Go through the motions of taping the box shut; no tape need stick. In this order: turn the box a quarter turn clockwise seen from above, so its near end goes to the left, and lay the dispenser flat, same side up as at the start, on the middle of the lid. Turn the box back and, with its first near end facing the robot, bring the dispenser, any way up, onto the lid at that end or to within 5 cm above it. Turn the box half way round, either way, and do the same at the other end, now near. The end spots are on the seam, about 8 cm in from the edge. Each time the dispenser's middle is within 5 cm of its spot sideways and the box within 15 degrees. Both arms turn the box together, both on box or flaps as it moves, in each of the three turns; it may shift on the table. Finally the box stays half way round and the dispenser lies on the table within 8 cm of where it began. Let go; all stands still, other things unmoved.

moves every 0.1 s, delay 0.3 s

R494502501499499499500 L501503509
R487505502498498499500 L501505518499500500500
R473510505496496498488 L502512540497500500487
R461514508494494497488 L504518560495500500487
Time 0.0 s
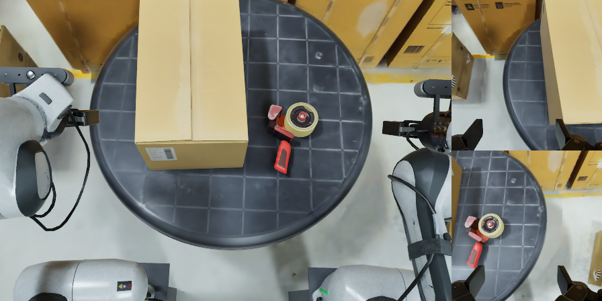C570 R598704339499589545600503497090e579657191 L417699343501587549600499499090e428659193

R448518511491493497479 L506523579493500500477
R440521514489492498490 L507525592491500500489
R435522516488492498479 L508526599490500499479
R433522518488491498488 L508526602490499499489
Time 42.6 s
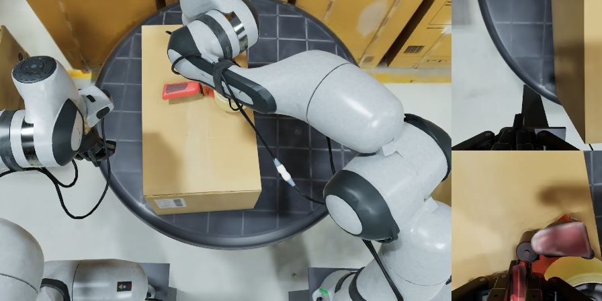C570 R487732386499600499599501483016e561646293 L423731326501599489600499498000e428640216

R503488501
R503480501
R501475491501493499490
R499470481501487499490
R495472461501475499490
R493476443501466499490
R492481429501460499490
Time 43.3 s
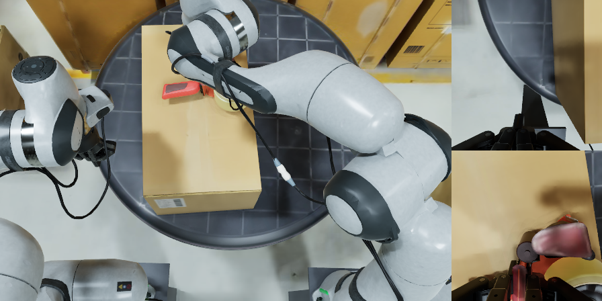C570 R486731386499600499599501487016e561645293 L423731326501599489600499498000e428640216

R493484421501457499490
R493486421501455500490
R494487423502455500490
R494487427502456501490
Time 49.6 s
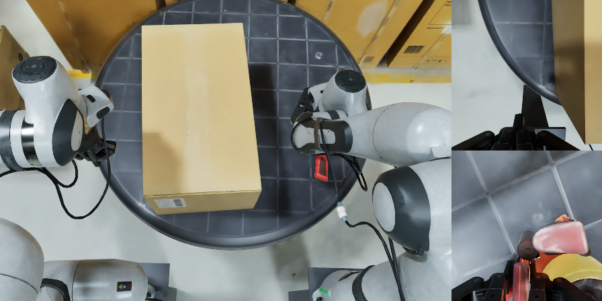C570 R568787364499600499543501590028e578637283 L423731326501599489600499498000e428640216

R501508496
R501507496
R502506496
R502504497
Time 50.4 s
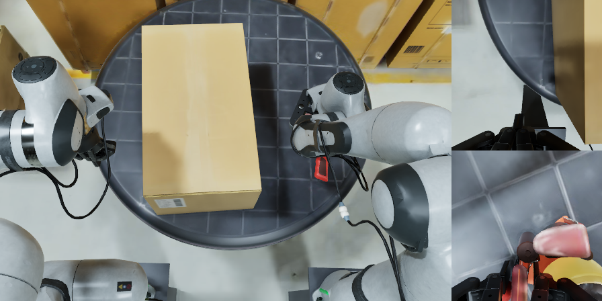C570 R569789363500600500541500591032e578638285 L423731326501599489600499498000e428640216

hold
hold
hold
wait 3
R500489500
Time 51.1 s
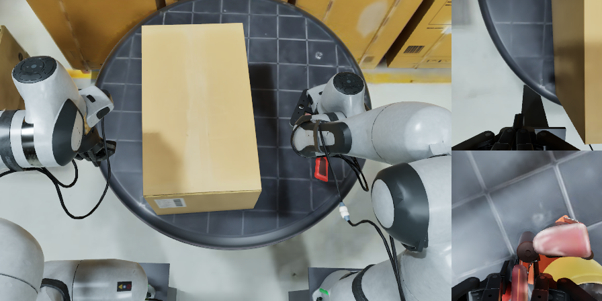C570 R569789363500600500541500591032e578638285 L423731326501599489600499498000e428640216

R500479500
R500460500 L503500510
R500443497 L505500519
R494429489499502500500 L512501543501500500500
R488421481499504500500 L518501563501500500500
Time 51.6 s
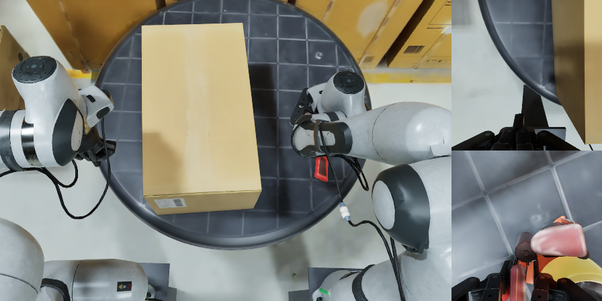C570 R568787364500600501541499591032e579637283 L423731326501599489600499498000e428640216

R475422466499508501495 L523501582500500500500
R464425454500511501495 L525503593499500500500
R456430445500513502492 L526505599499500500500
R452434439499515502500 L525506601
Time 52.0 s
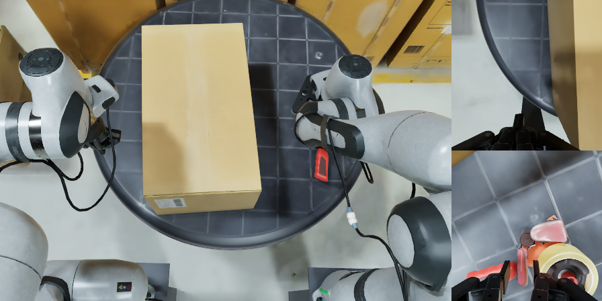C570 R566769364500600500544500590032e581633269 L426730336501600495600499498000e428637223

R451437436499516503492 L525506601499500499500
R449439436499516504495 L525505601500500499500
R450451439499515505492 L524504600501500499500
R452462442498515505500 L524503600501500499500
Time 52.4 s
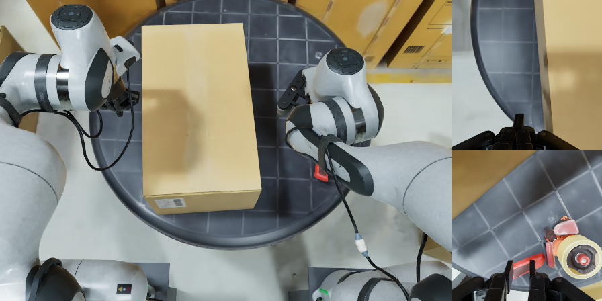C570 R554748352502600501557498582024e583631247 L434731362500600498600500498000e429631248

R450480440498515506493 L524503600501500499500
R448492437497516506500e507512463 L523504600501500500500
R442500431497518505491e506512466 L522505600501500500500
R439502427497519505494 L521506599500500501500
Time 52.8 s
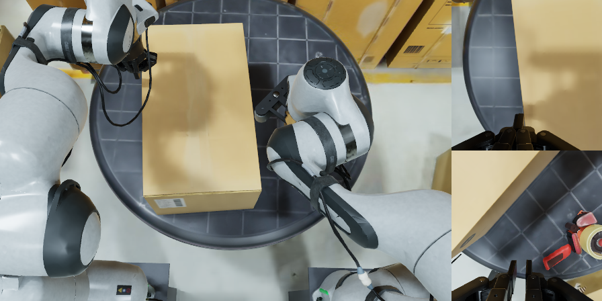C570 R539733337501600503570497571015e586633230 L443731390501600501600499498000e430633273

R439502427497519505490 L518506596500500502500
R442500428497519505495 L516506593500500503500
R455499442497515505494 L511506576500500503500
R466498455497511504500 L506506561499500504500
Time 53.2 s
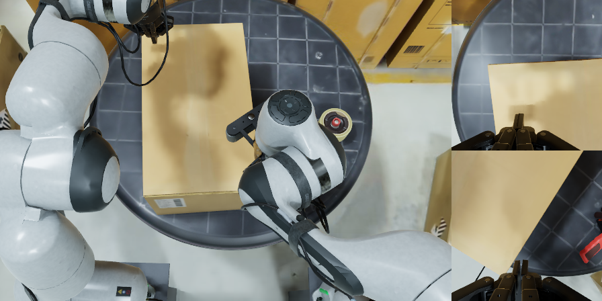C570 R521733320499600503583499556006e587636222 L452732417503600506600497498000e433642296

R480497471497506504500 L499505538499499504500
R489496482496503504500 L494503522499499504500
R493495488496501504500 L492502511499500504500
R494495490496501504500 L491500504498500504500
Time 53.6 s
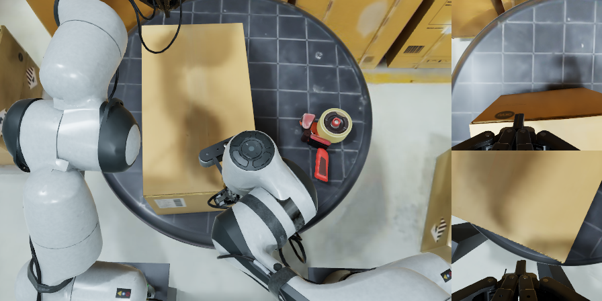C570 R508734306499600504590499543000e587638217 L459733436504600507600496497000e436656313

R494495490496500504500 L490500501498500504500
R494495490496500504500 L491502501498500504500
R496495491497499503500 L493504502499500503500
R498495493498499502500 L495505502
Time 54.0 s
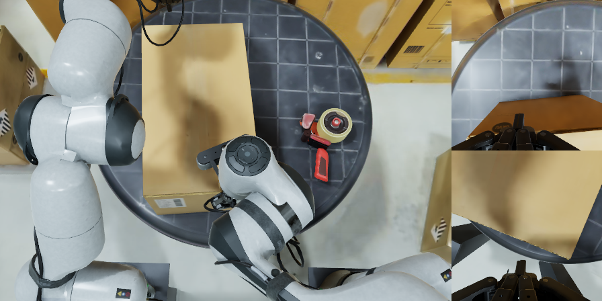C570 R506734304499600504591499541000e587638216 L460733442505600508600495498000e437661318

R499496495 L497504502
R499497497 L499502500
L499499500
L499498499
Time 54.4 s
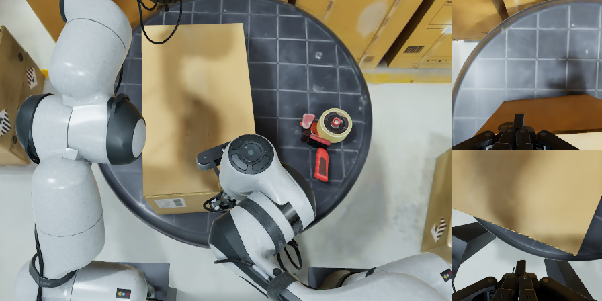C570 R505733302496600501592503539000e588639216 L458733442502600507600499498000e437662319

L500498499
L500499498
L500499498
L500499498
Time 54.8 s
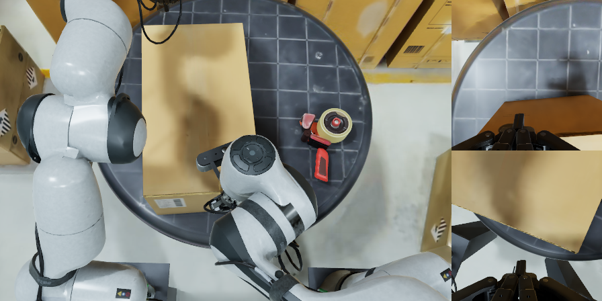C570 R505733302495600501591504540000e588639215 L458734442501600507600499498000e437663319

L500499498
L500499498
L500499498
L500499498
R500511502 L500509497
R500521503 L500519496499500500500
R499536506 L500535492498500501500
R497549510500500501500 L500547490498500501500
R496544515 L501541488498500500500
R496533518 L500529485
R496518519 L500514487
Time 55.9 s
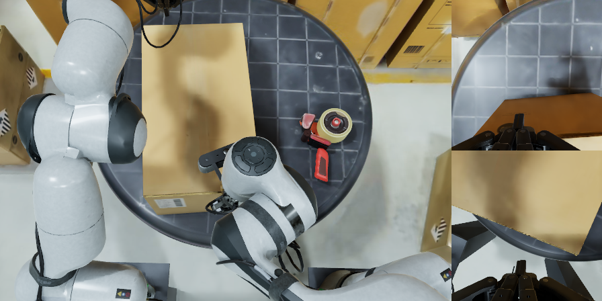C570 R505735302495600501591504540000e588639216 L457737441501600505600499498000e437663319

R495509519 L499503487500500500500
R498504515 L496498488
R499502513501499499500 L493497490
R506502513501499496500 L485498487
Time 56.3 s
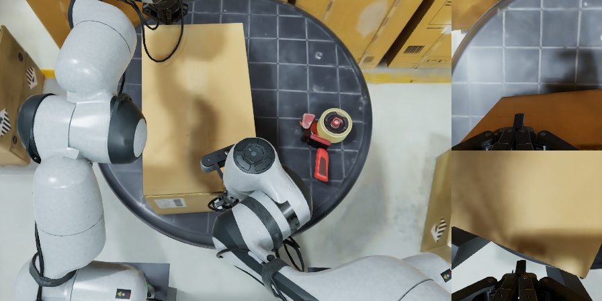C570 R506746305495600500592505540000e585636222 L457748437500600501600500498000e437662319

R513503515501499494500 L477500484
R524503521501499494500 L465501477499500499500
R531502526501499495500 L456501470
R539502537501499496500 L446501460498502499500
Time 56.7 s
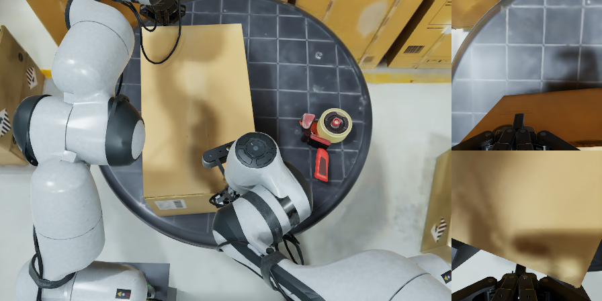C570 R507746307495600499592505540000e583636223 L455747435499600502600501499000e436660317

R546502545502499497500 L442501451498503498500
R551502553502499497500 L441500440499503498500
R551502558502499498500 L442500431500503497500
R547503564502499498500 L448500424500503497500
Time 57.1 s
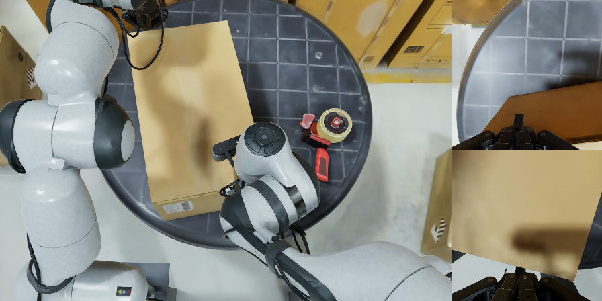C570 R515746312498600498592503540000e583635223 L441747430498600500600502501000e432655312

R542504569502499498500 L454499419501503496500
R534504577502499498500 L463499417501503496500
R527505584502499498500 L471499415501503496500
R519506591 L481500415502503496500
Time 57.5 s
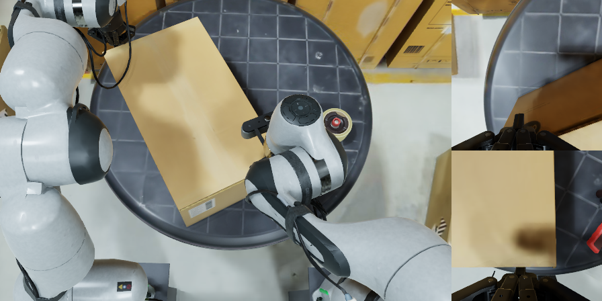C570 R529746324498600498592503540000e582635226 L422747418497600499600503501000e427646303

R513507596 L488500415502503496500
R504508583 L498500430502503496500
R497508568 L504500446503503497500
R499506538 L503499474503503497500
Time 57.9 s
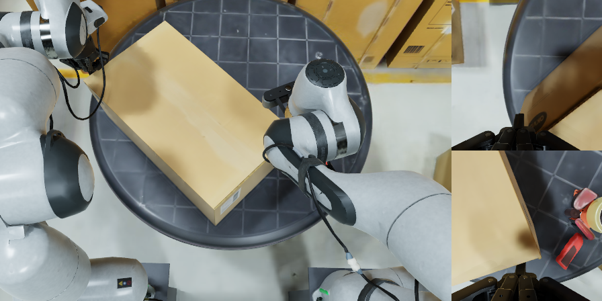C570 R542745346499600499592501539000e579632241 L406747393497600498600503500000e424636285

R503503513502498499500 L499499495503503497500
R502499483502498498500 L498499521503503497500
R501496462502498497500 L496499540503503498500
R491495436502498496500 L506499563505502498500
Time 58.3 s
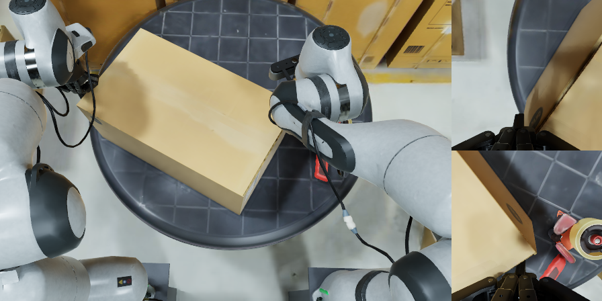C570 R546747361498600498592502539000e578631256 L402746379498600498600502500000e425632272

R481494417502498496500 L517501580506502497500
R474493406502500496500 L528505591506502497500
R472493402502501495500 L535507597507502497500
R474494404503502495500 L537507598507501497500
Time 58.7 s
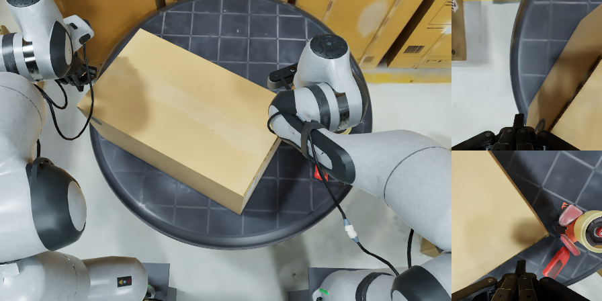C570 R546747355499600496591502540000e578631253 L401744384497600500600503500000e424633274

R476495407503502495500 L536506598507500497500
R474497412503503496500 L535504597507499497500
R471498417503503497500 L535503596507499497500
R458501441505503502500 L544504584504499497500
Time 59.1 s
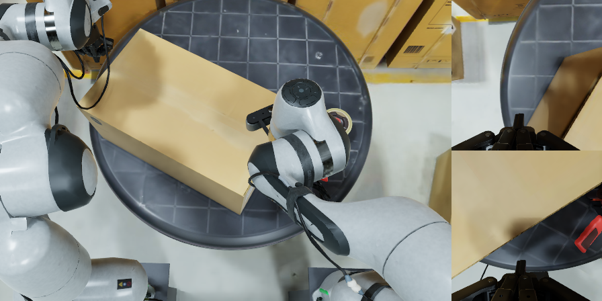C570 R532745324503600493590500543000e581634229 L411744410497600507600503497000e425640291

R446503463506503506500 L552506573502499497500
R437506496506504510500 L564508544497499497500
R431509520506504512500 L573509520494500497500
R440510528504504511500 L572509497492500497500
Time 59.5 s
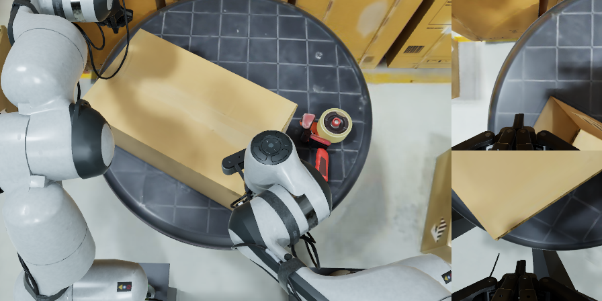C570 R521744302504600493590499543000e587639215 L421744431497599513600503498000e427648306

R448511527501503508500 L568507483492500498500
R465511519499503505500 L551505482493500498500
R477508512499503503500 L537504484495499499500
R486506506499503501500 L519502491497499499500
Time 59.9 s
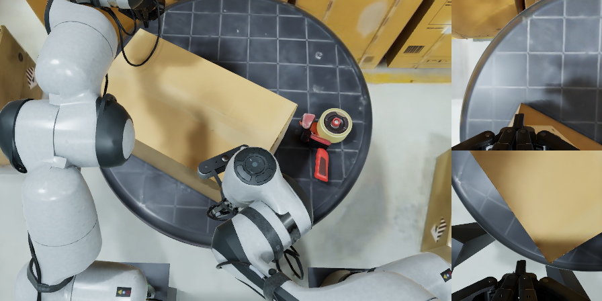C570 R503744303492600502590506543000e586638218 L444746437499600507600501498000e434657314

R491503504 L508501496
R492502503
R493502503
R494502503
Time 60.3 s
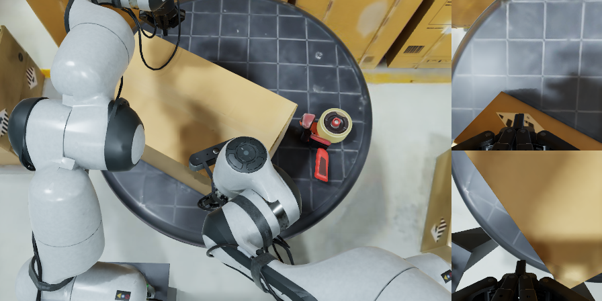C570 R497746306489599500590510543000e582635226 L456748432499600502600501498000e437657314

R496503502
R497503502
R499502502
hold
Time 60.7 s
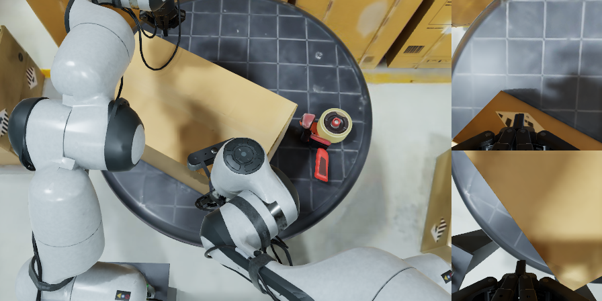C570 R496746306489599502591510541000e581635226 L456748431499600501600501498000e437657314

hold
hold
hold
hold
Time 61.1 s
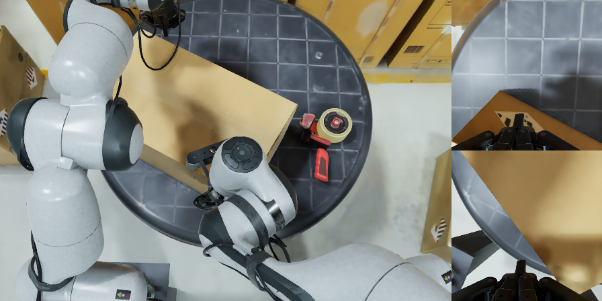C570 R495747307489599501591510540000e580634227 L456748431500600501600500498000e437657314

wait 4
R499499504501500501500 L501500494
R496499509501500502500 L503500486499500500500
R497500511 L503500480
R500501512 L502500475
R502502512 L499499476
R503502511499499499500 L496499479
R505502510499498498500 L494499485
